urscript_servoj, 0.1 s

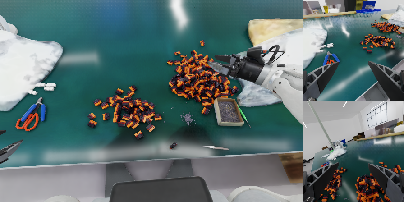R joints -160 2 154 -97 98 13 39, 490 -258 268, 61 78 -18, 70 -63 -33, 80. L joints 146 -44 -169 -101 -31 29 -80, 252 501 183, 69 -41 -60, -50 -86 1, 80. Camera 85 10 713, 48 -3 -88, -6 -100 0
servoj([-2.7861, 0.0373, 2.6846, -1.6979, 1.7026, 0.2280, 0.6885]) # right
rq_move(0) # right
servoj([2.5434, -0.7667, -2.9510, -1.7559, -0.5451, 0.5021, -1.3923]) # left
rq_move(0) # left

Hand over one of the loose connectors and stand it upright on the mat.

servoj([-2.6536, 0.2932, 2.5556, -1.7205, 1.8508, 0.3075, 0.5582]) # right
